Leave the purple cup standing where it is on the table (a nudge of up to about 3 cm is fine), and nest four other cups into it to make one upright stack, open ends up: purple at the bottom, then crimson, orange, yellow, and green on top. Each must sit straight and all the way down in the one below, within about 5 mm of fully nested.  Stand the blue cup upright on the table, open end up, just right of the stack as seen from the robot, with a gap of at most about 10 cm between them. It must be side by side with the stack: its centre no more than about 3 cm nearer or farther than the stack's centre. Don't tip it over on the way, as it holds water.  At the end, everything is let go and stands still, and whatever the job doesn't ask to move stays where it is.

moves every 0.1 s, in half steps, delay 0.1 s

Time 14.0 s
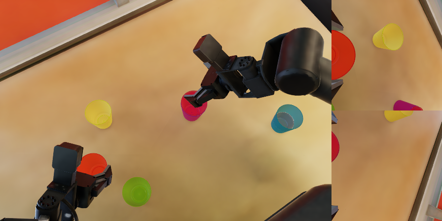C570 R512684339443577530547501588107e615633289 L452682282515578561597500476073e443646172

R505490528 L539462533
R506492531 L550468538501504498490
R505492528 L547470536503506499490e502510557
R503494527 L544474536503506499490
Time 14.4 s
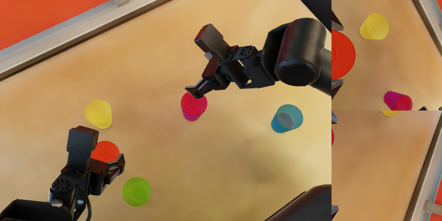C570 R512682344443577530548500588107e614632292 L461676288517577562596500474073e444649183

R501494531 L549478539
R503494527 L544480536503504499490
R503496527 L541484537502504501490
R504498530 L551488540499504502490e485488563
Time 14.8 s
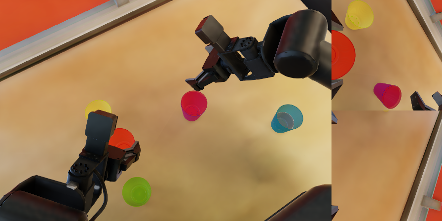C570 R513682349444577530547501588107e613631294 L470673295518577561596500471073e444649194

R503496527 L539488536
R502494529 L540490539500504500490
R501496531 L552492541500506500490
R502496529 L546492533
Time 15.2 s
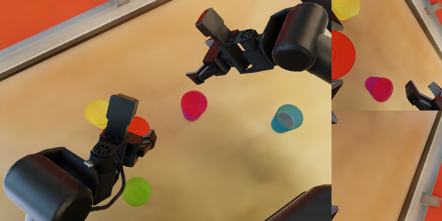C570 R513682354444577530547500588107e612630296 L480671302520577560595500468073e445648205

R503498527 L546494533501504498490
R503498531 L553496539501504498490
R503498527 L548494534e508488543
R503498527 L547496536500504500490e500484544
